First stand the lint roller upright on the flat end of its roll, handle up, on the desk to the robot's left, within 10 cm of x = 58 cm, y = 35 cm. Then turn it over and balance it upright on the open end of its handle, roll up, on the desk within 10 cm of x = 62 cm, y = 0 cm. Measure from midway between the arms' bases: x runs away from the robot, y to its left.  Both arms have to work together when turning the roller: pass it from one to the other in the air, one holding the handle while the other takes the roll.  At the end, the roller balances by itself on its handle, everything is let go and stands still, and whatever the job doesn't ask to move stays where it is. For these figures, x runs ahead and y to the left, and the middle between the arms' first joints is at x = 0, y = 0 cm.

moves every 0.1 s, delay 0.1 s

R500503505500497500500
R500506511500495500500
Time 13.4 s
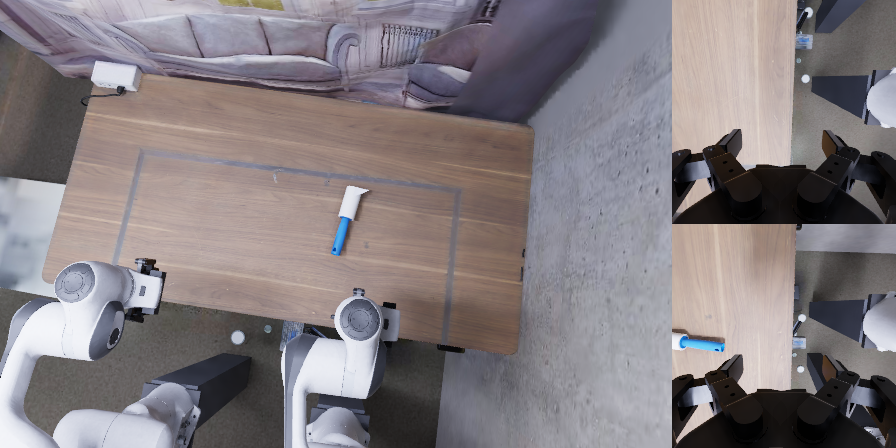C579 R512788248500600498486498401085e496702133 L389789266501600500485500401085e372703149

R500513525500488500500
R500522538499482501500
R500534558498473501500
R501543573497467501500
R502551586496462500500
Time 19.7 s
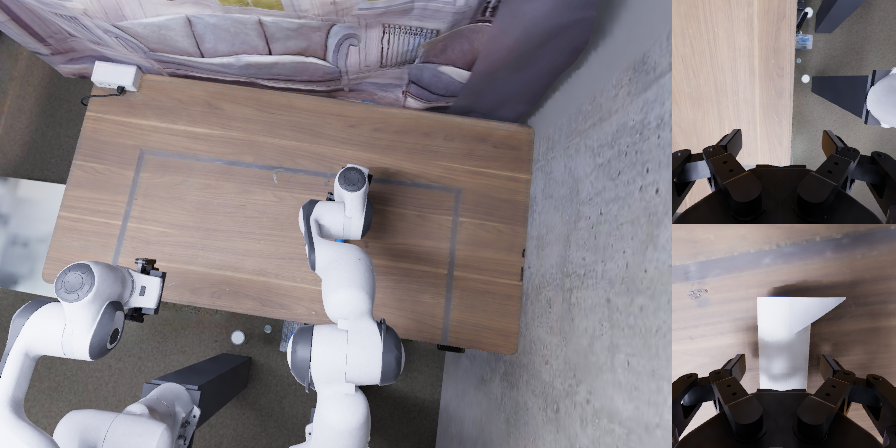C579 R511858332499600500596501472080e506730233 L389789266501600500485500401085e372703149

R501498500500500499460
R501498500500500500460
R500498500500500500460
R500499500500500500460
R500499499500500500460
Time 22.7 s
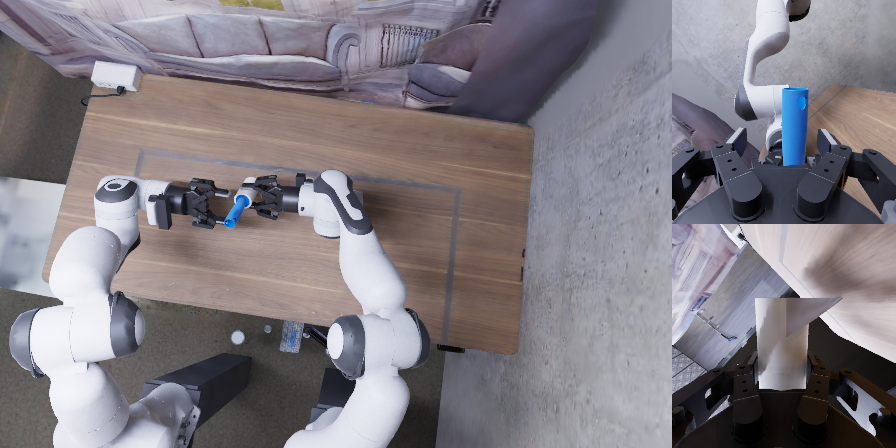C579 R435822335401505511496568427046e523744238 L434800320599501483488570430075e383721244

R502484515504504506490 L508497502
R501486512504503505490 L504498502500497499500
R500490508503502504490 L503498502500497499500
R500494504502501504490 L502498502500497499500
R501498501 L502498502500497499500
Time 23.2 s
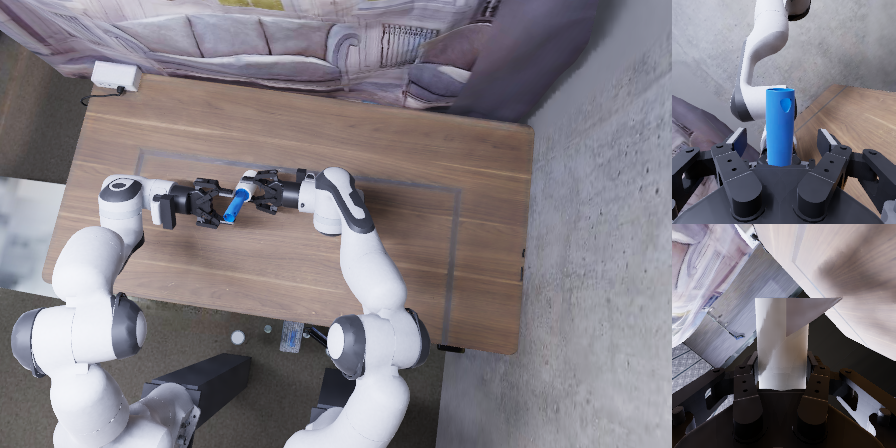C579 R435818339401501515490570430046e523744238 L435800321599501483488570430075e384721244

L502499501
R501500498 L502499499
L502499498
R499498499 L501499498
R499498499
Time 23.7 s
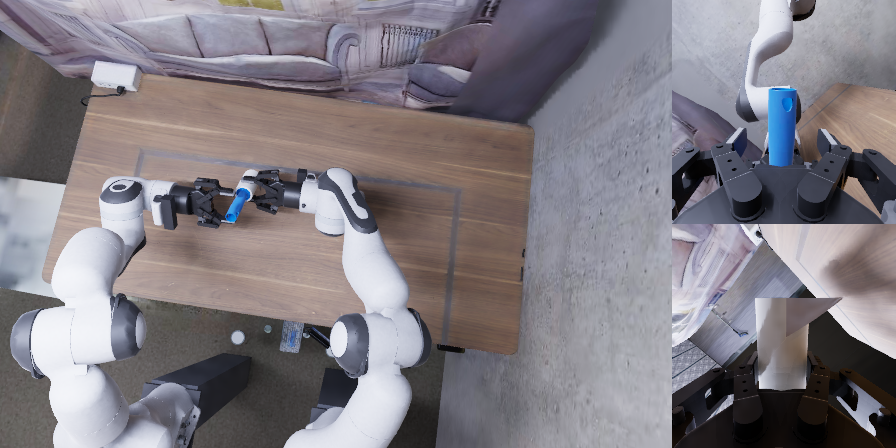C579 R436818339401499515488571430046e524746238 L436800321599500485490570430075e384720243

hold
hold
hold
hold
L499501501500500500460
L499501501500500500460
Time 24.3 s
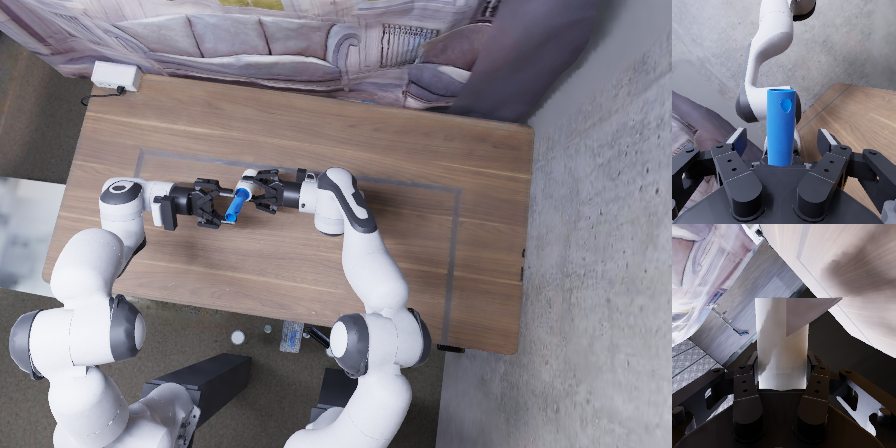C579 R435818339401499515488571430046e524746238 L436800320599500486490570430073e384720243

L499501501500500500460
L499501501500500500460
L499501501500500500460
L499501501500500500468
L499501500500500500472
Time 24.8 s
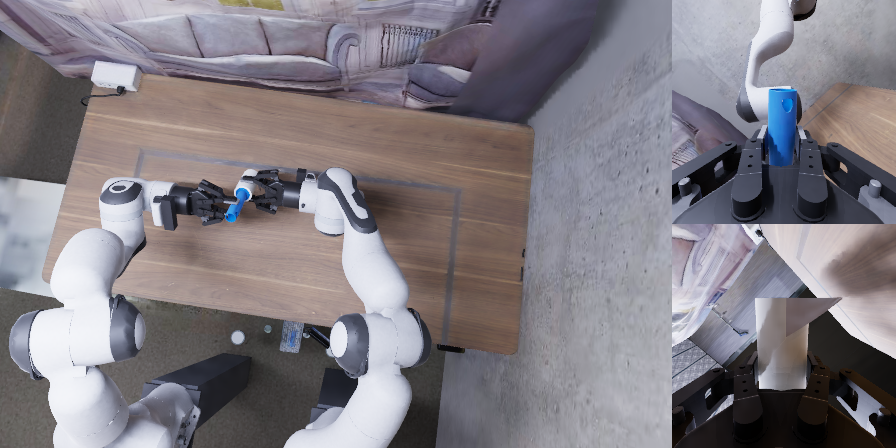C579 R435818339401499515488571430046e524746238 L436800321599500486490571430028e384720243

L499501500500500500472
R500500499499500499539 L499501500500500500472
R500500499499500499539
R500500499499500499539
R500501499499500499529
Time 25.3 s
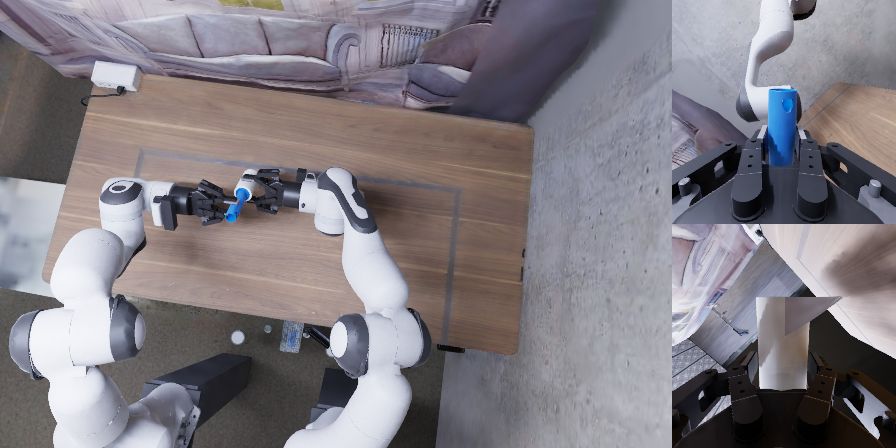C579 R435817339401499515489571430068e524745238 L436800321599500486490570430028e384720243

R504502498499500499516 L493500501
R507504497 L487500502
R514502492 L469500504498501500490
R519499487501499499500 L453500505496502501490
R519494480507499499500 L438503506484503502490
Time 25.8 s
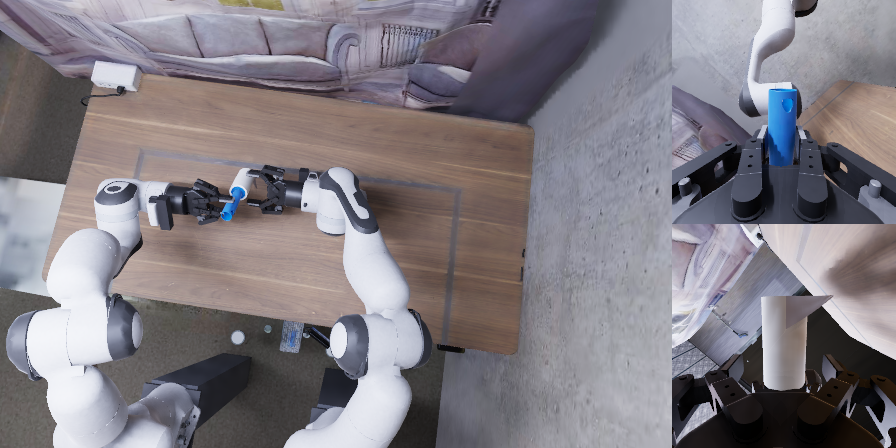C579 R438817339401500515489571430085e525744237 L430800322599500489493570429028e381721244

R516491475513499498500 L430506507473504504490
R509490470521499497500 L425509510464505505490
R502488466526499497500 L425513511460506505490
R496486465528499497500 L426515511458507505490
R493485465529499497500 L427517511457508505490
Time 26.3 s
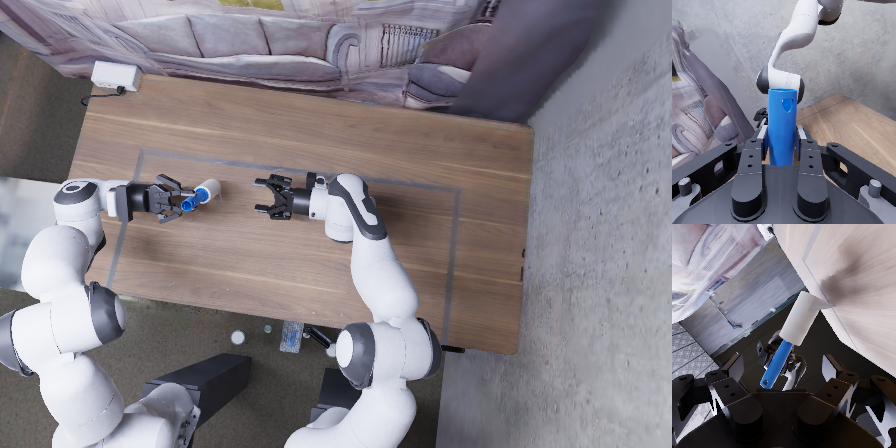C579 R442814331401501515493585448085e528737232 L401801327600499493494536407028e370727248

R492484466530500497500 L435525510463509505490
R493484468530500497500 L441532508470509505490
R493486470528501497500 L460539505480509504490
R494487472526501497500 L476542501488509503490
R495490477522501497500 L491534499493509502490
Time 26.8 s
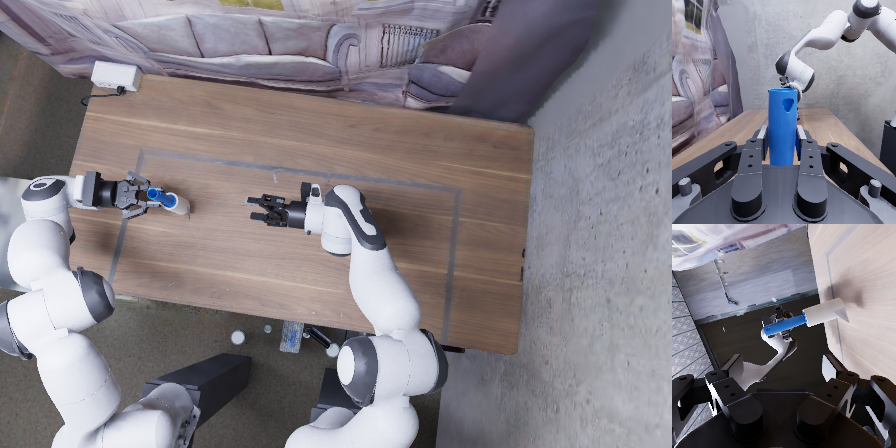C579 R439809321401499514497598481085e528729227 L380811331600499493493504400028e360739255

R496491480519501497500 L500525497495509502490
R497493486514501498500 L502516497497508502490
R497495490511501499500 L501511497497507502490
R498497494507501499500 L499510496498507502490
R498498496505501500500 L498511496498506502490
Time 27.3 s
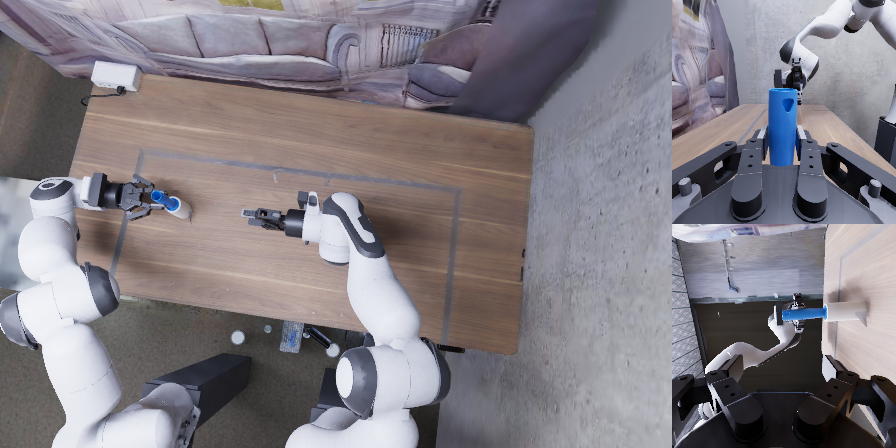C579 R439807316401500513500600496085e528725224 L380819331600499491491502400028e358746258

R498498498504501500500 L498509496498506501490
R498498499503501500500 L498507496498506501490
R498498499503501500500 L498507496498506502490
R498498499503501500500 L499507496498506502490
R499498499 L499507496498506502490
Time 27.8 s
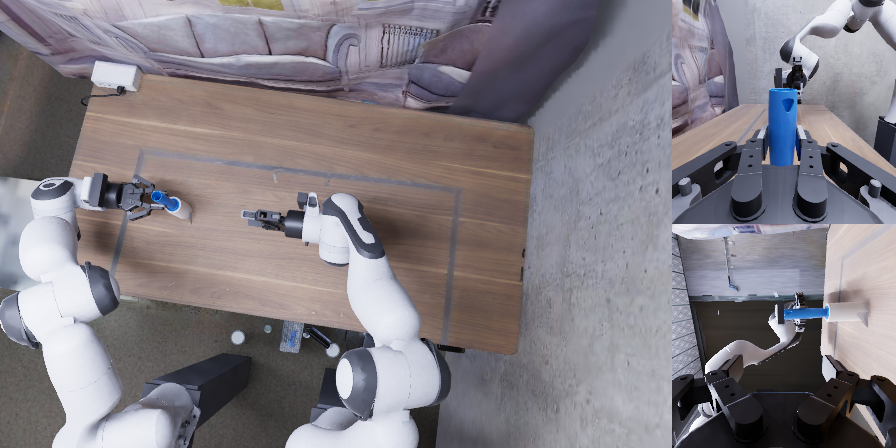C579 R438806315401500514500600498085e528725223 L380819331600498491491502400028e358748258

L499507496498506502490
L499507496498505502490
L498507497498504502490
L498507497498502502490
L498507497498501501490
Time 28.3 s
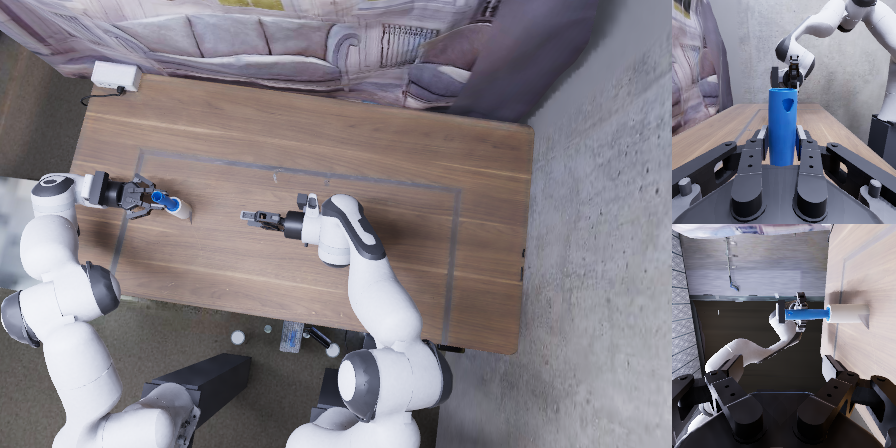C579 R438806315401500514500600500085e529724223 L380819331599499486486502401028e358749258

L498507496
L498507496
L499507496
L499507496
L499507496
L502503501498500502540
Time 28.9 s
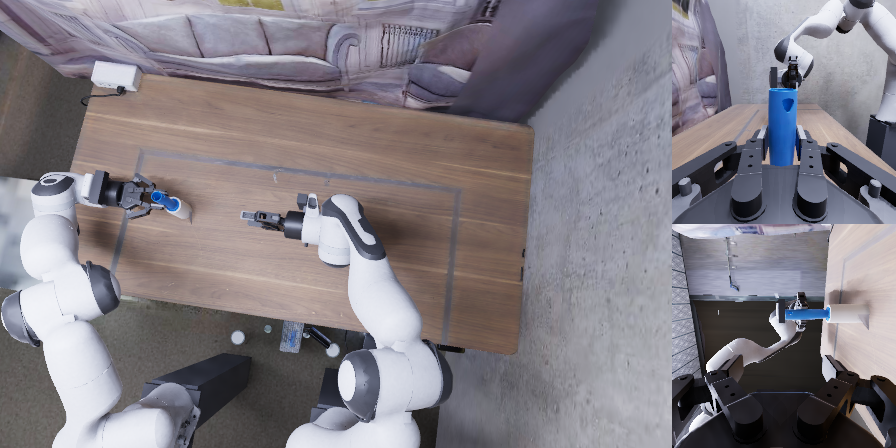C579 R438806315401500514500600500085e529724223 L380819331599498485485502401028e357750259

L505500505498500502540
L505500504498500502540
L505498506499499501540
L504495506501498501529
L504493507501498501516
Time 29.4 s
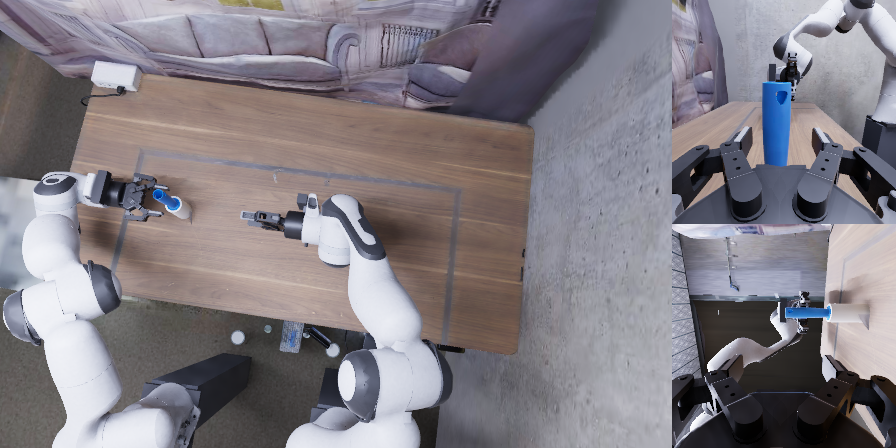C579 R438806315401500514500600500085e529724223 L380821330599499484484499401077e357751259

L503492507
L503491507
L503492506
L503492504
L503493503
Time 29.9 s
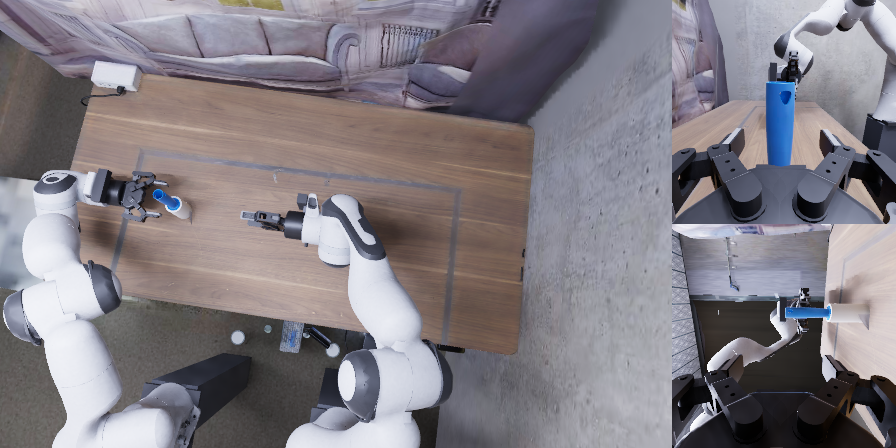C579 R438806315401500514500600500085e529724223 L381821332599501484484499401080e357751259

L502494502
L502496501
L501498500
hold
hold
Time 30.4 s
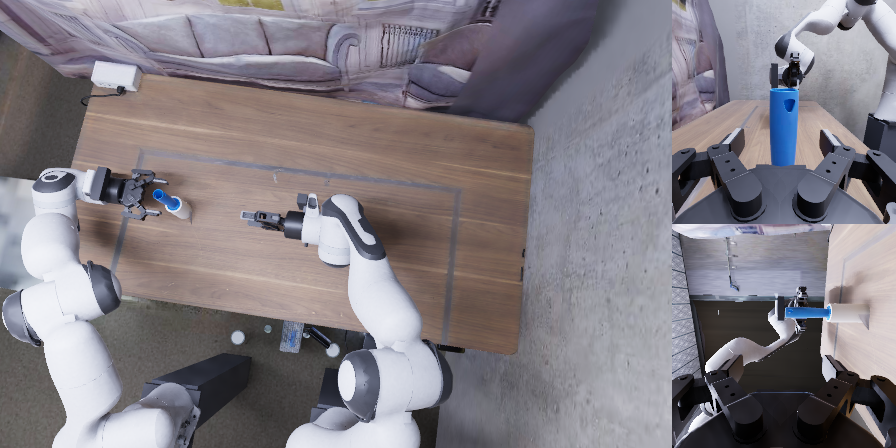C579 R438806315401500514500600500085e529724223 L381820332599501484484499401080e358750259

hold
hold
hold
hold
hold
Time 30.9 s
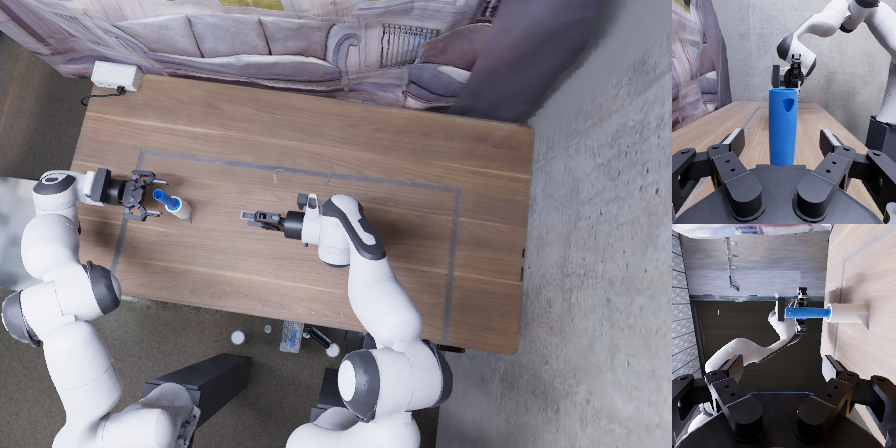C579 R438806315401500514500600500085e529724223 L381819332599500486486499401080e358749259

hold
hold
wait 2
L500501499501500500460
L500501499501500500460
L500501499501500500460
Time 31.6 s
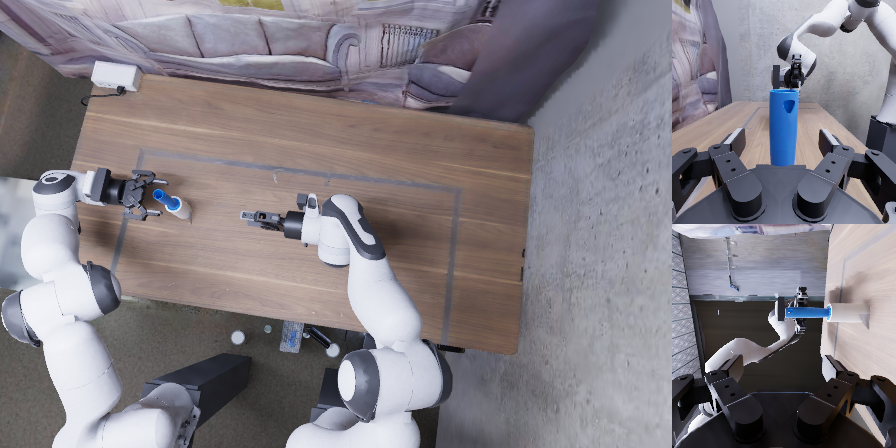C579 R438806315401500514500600500085e529724223 L381819332599500486486499401062e358749259

L500500499501500500460
L500500500500500500460
L500500500500500500463
L500500500500500500472
L500500500500500500472
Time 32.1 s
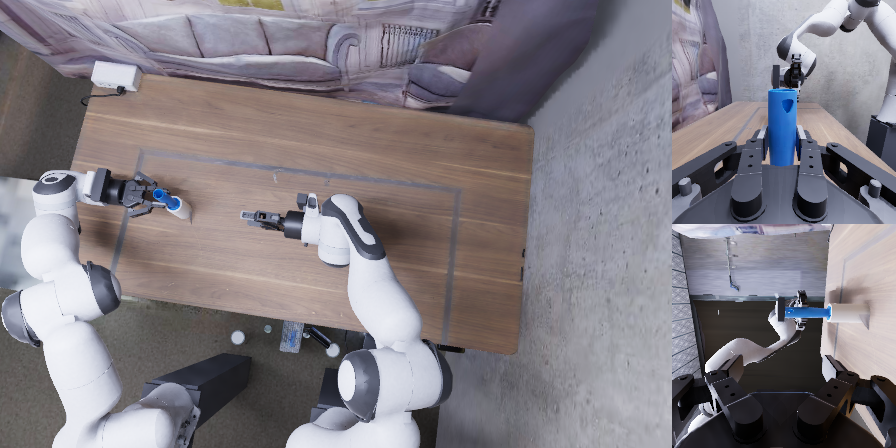C579 R438806315401500514500600500085e529724223 L381819332599500486486500401028e358749259

R500501500500500500495 L500493500500500500472
R500501500500500500495 L500485500
L506474502491500501490
L512466504482500502490
L522466508469500504490
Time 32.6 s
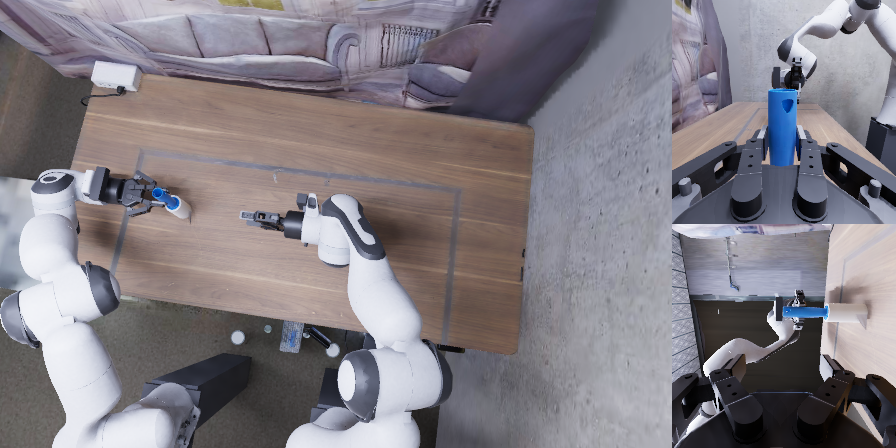C579 R438806315401500514500600500080e529724223 L382815333599500486486494401028e359747258

L531470511460500505490
L538480513454500506490
L541488514452500506490
L542493514451500505490
L540496514450499505490
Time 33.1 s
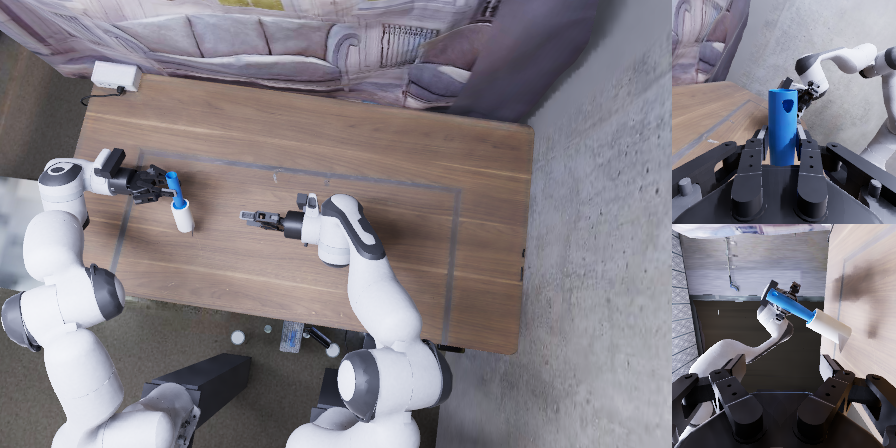C579 R438806315401500514500600500080e529724223 L396808338599501485489442419028e365741257

L539496513450499505490
L538495513450499506490
R497500501 L538493511451500506490
R494500501 L539492510451500506490
R485500502 L541492506457500505490
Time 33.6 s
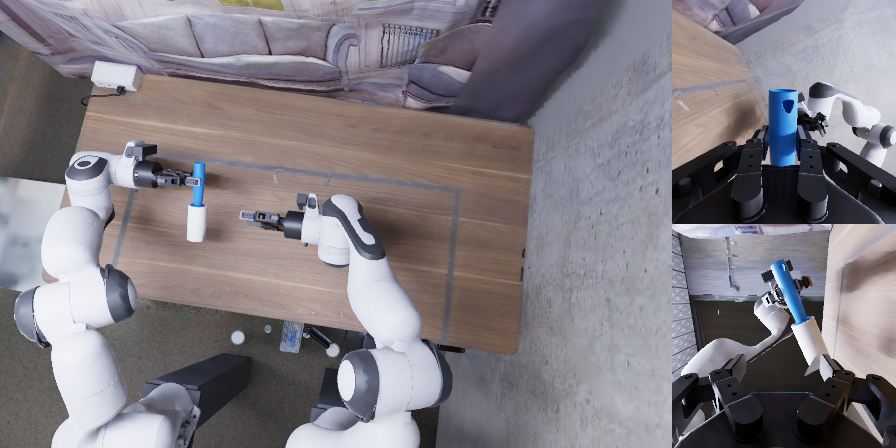C579 R438806315401500514500600500080e528724223 L411808342599501485496405469028e371741257

R477500504 L543493503464499504490
R467500505 L537494500477499502490
R460500506 L531495498486499500490
R460500507 L517494498493499500490
R463500507 L506494499495499499490
